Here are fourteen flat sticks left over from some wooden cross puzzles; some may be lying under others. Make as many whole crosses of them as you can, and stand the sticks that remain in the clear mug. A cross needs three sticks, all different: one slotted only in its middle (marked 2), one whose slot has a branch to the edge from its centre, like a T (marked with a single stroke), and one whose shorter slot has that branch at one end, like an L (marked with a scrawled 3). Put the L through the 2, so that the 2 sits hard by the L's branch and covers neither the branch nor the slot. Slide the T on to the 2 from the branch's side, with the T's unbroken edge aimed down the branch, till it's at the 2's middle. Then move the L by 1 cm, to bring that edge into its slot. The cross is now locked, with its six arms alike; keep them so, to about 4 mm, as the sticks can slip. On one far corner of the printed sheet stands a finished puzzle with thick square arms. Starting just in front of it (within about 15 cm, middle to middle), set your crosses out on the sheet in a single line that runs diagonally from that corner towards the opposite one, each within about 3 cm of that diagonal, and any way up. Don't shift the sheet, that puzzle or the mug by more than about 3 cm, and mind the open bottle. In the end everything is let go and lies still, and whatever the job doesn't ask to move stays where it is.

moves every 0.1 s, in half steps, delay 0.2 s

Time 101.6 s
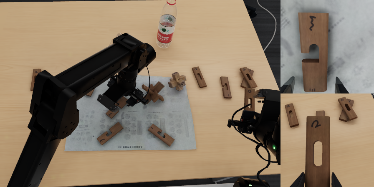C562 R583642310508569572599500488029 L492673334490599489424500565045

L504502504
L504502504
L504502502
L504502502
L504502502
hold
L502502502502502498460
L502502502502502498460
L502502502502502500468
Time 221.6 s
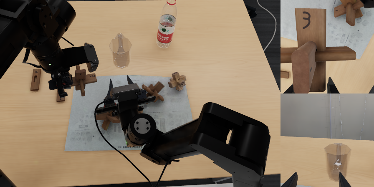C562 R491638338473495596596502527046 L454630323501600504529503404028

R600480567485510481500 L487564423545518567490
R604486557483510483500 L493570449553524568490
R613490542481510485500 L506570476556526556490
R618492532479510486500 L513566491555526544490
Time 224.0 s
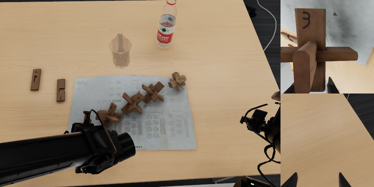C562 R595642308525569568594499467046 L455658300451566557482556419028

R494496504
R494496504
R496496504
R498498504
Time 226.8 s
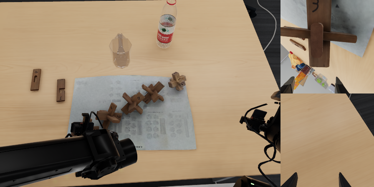C562 R594642308523569568595500468046 L455652298450566556488559420045

L409500538507424462500
L423520541509422453500
L452546559514424437500
L473560574519426427500
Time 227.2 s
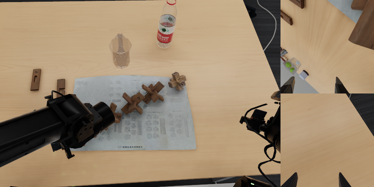C562 R594642308523569568595500468046 L438649304442574535533560427045

L481560601528430422500
L478554617533434422500
L459534625543442429500
L445518626547448433500
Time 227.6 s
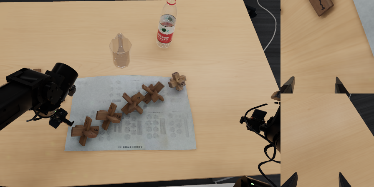C562 R594642308523569568595500468046 L428660320468592521588537469045

L436500612546460447500
L435490598543470457500
L453486569534482472500
L466486550525488482500
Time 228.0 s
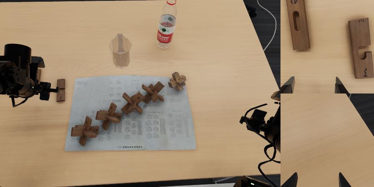C562 R594642308523569568595500468046 L415663339491592538600508504045

L490490529515496489500
L499492518508500495500
L505492512506502496500
L505494510506502496500
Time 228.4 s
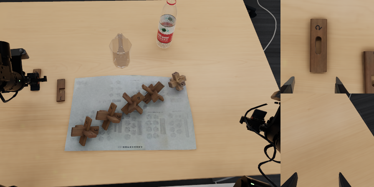C562 R594642308523569568595500468046 L410663344494589546599501511045

L505494510506502496500
L505494510506502498500
L504496506
L502498504
hold
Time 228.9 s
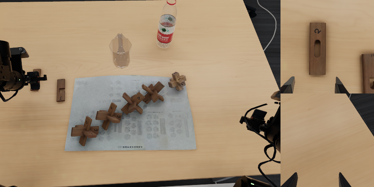C562 R594642308523569568595500468046 L411662345495588547599500511045

hold
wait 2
L500518502
L498532506
L498530506
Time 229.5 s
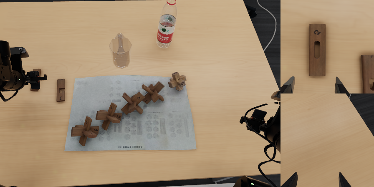C562 R594642308523569568595500468046 L411663345495587548599500511045

L498526506
L498526506
L498528504
L496524504
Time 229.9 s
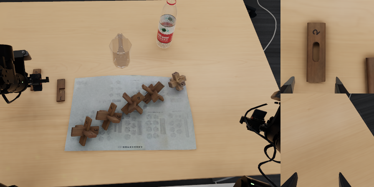C562 R594642308523569568595500468046 L411668346495587548599500511045

L496514504
L498514502
L498516500
L498520498
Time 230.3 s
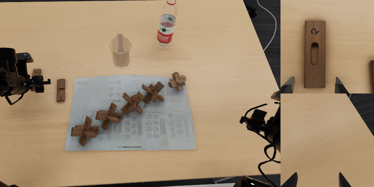C562 R594642308523569568595500468046 L410671347495587548599500510045

L498520500
L498512500
L498506500
L498504500
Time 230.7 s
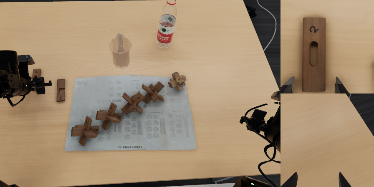C562 R594642308523569568595500468046 L410674346495587548599500510045

L498504500
hold
L498504500
hold
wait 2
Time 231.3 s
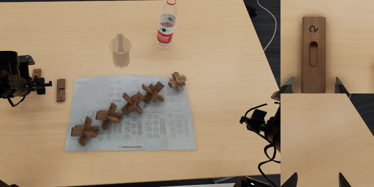C562 R594642308523569568595500468046 L410674347495587548599500510045

hold
L500500500500500500460
L500500500500500500460
L500500500500500500468
L500500500500500500473
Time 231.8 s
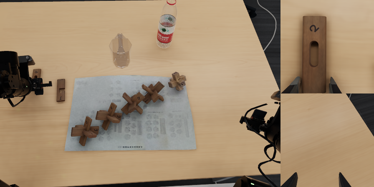C562 R594642308523569568595500468046 L410674346495588548599500510028

L500500500500500500473
L500500500500500500473
L500492500
L500482500
L504462506500506504490
L505444512501512508490
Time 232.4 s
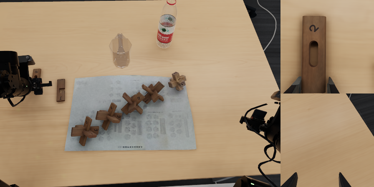C562 R594642308523569568595500468046 L410673347495588548599500510028

L518432529503532520490
L527428540502548532490
L542430555503568550490
L550436566502580560490
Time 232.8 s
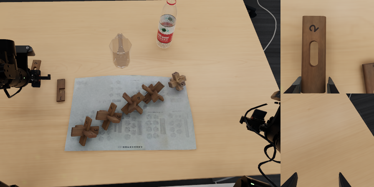C562 R594642308523569568595500468046 L412663351495586550600507498028

L561440568501588568490
L566438567501590572490
L574436563503590574490
L578436560503588576490
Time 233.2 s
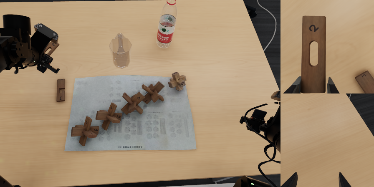C562 R594642308523569568595500468046 L424649367492581558572545447028

L585440552503586578490
L589442546500584580490
L594452539498584580490
L598460533498582582490
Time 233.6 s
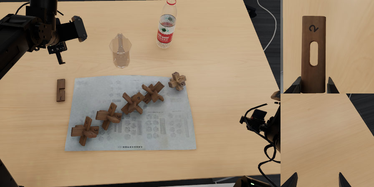C562 R594642308523569568595500468046 L439638377491575565517565426028

L601468525498582584490
L605470519500580586490
L607470511500578586490
L610470506502578588490
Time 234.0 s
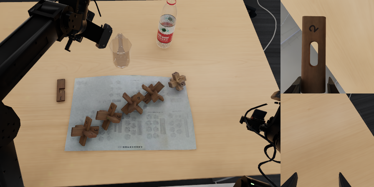C562 R594642308523569568595500468046 L458630385491570571447557437028

L598474499500568580490
L585478494501560572490
L557486492502542554490
L537490493501528540490
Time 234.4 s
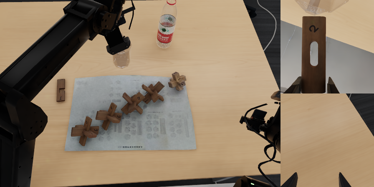C562 R594642308523569568595500468046 L482625386494565576404516478028

L514492497500512522490
L500496498501504512490
L494498498
L496496498
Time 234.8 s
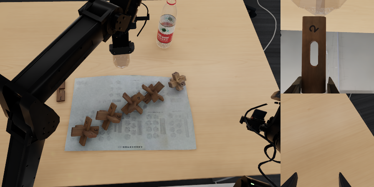C562 R594642308523569568595500468046 L487624386494563577400501491028

L496490498
L496490498
L498492498
L500490500
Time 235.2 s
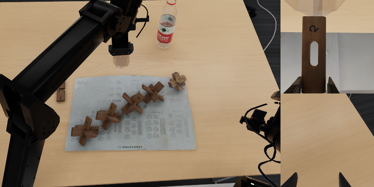C562 R594642308523569568595500468046 L487625386492564577400499491028

L500494500
hold
hold
hold
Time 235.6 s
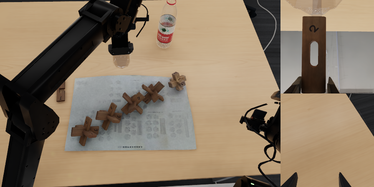C562 R594642308523569568595500468046 L487624386492563577400499491028

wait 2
L502510500
L502518500
L502538498
L502552498
L502560498
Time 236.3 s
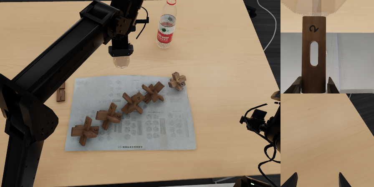C562 R594642308523569568595500468046 L487627385492563577400498491028

L502558500
L504538500
L504530502
L502526500
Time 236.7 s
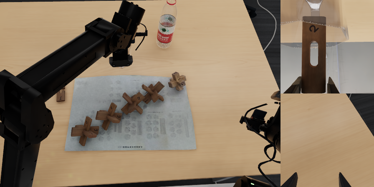C562 R594642308523569568595500468046 L486639384492564577400498491028

L500528500
L500520500
L502514502
L500514502
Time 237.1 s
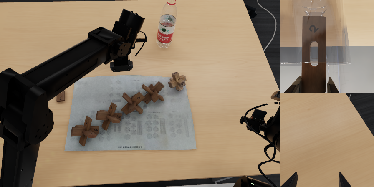C562 R594642308523569568595500468046 L487644384492563577400498491028

L500516500
L500518500
L500510500
L500510500
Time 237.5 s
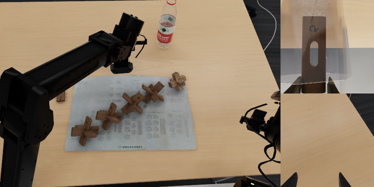C562 R594642308523569568595500468046 L487647383492563577400498491028

L500514500
L500510500
L502506502
L500504502
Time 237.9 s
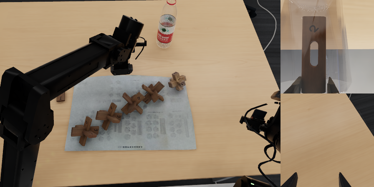C562 R594642308523569568595500468046 L486648383492563578400498491028

hold
L500504500
L502504500
L502504500
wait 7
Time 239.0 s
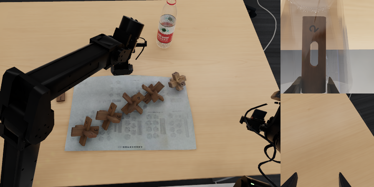C562 R594642308523569568595500468046 L487649383492563578400499491028

L498500500500500500518
L498500500500500500518
L500496500500500500516
L500490498
L499474492498500498500
L499460486
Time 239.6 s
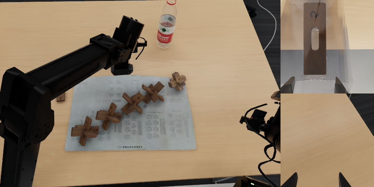C562 R594642308523569568595500468046 L487648383492562578400499491045

L488450477499488486500
L478448472500480474500
L456472471497462454500
L440494470494448439500
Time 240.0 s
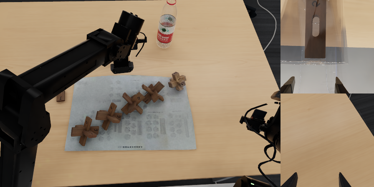C562 R594642308523569568595500468046 L485641380492563577401506485045

L430512467493436427500
L428518463495428421500
L433520459498424420500
L435520457498422420500
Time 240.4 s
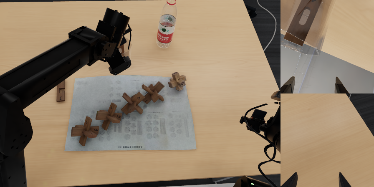C562 R594642308523569568595500468046 L474641375490568573418536455045

L437520456498422420500
L437522452500420420500
L441526448499418422500
L443526448499416424500
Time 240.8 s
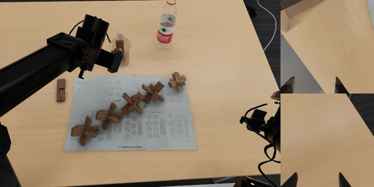C562 R594642308523569568595500468046 L461646367488574566473561426045

L450526446499414426500
L450526444499414426500
L452528441499412428500
L456530439499412430500
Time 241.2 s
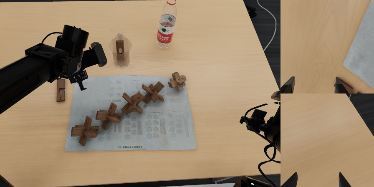C562 R594642308523569568595500468046 L450651357488580559541558430045

L458532437501410432500
L462532435501410434500
L468528442500416442500
L474524448500426448500
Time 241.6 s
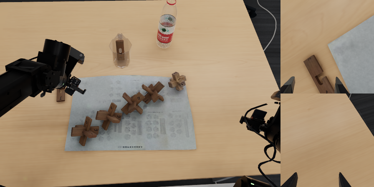C562 R594642308523569568595500468046 L440658343490585552593527474045

L483520463499446462500
L490514473498462472500
L499508486499480484500
L501504492501492492500
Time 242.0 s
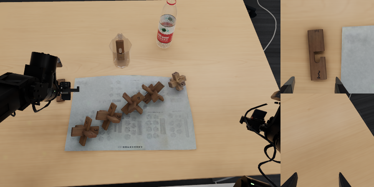C562 R594642308523569568595500468046 L436661336492587548599503511045

L502502496
hold
hold
hold
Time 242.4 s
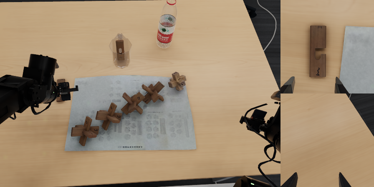C562 R594642308523569568595500468046 L436661335492587548599500515045

hold
hold
hold
hold
L498520502
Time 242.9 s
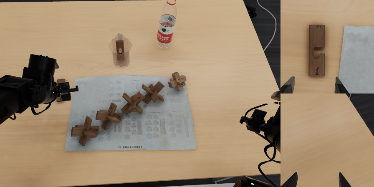C562 R594642308523569568595500468046 L436661335493587548599500515045

L498536504
L498532504
L500526506
L500524506
L500528504
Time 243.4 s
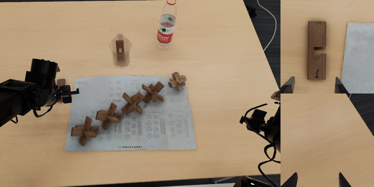C562 R594642308523569568595500468046 L436666335493587548599499515045

L498522504
L500514504
L500514502
L500516500
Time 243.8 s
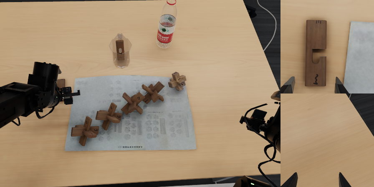C562 R594642308523569568595500468046 L435670336493587548599499515045

L500520498
L500520500
L500514500
L500506500
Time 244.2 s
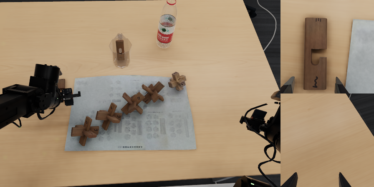C562 R594642308523569568595500468046 L435673336493587548599499515045

hold
hold
hold
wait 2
L500504500498500500460
